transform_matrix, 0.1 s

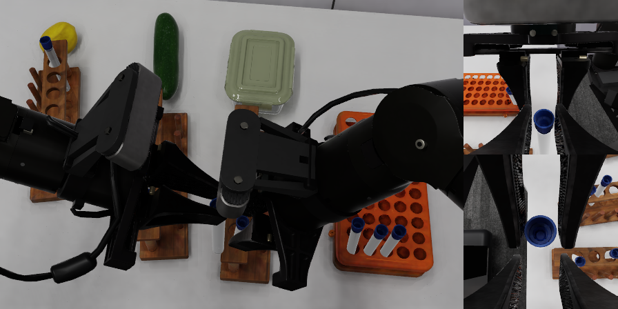R 203 -20 261, -2 53 -85, 100 0 -2, 24. L 204 11 301, -1 -88 -48, -100 0 1, 15. Camera 11 -25 739, 49 5 -87, 9 -100 0
right matrix: 0.012 1.000 -0.018 0.203 0.849 -0.001 0.529 -0.020 0.529 -0.022 -0.848 0.261; gripper: 0.024
left matrix: 0.007 -1.000 -0.005 0.204 -0.478 0.001 -0.878 0.011 0.878 0.008 -0.478 0.301; gripper: 0.015

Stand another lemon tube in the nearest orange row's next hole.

right matrix: 0.018 1.000 -0.021 0.203 0.849 -0.005 0.528 -0.006 0.528 -0.027 -0.849 0.260; gripper: 0.025
left gripper: 0.000
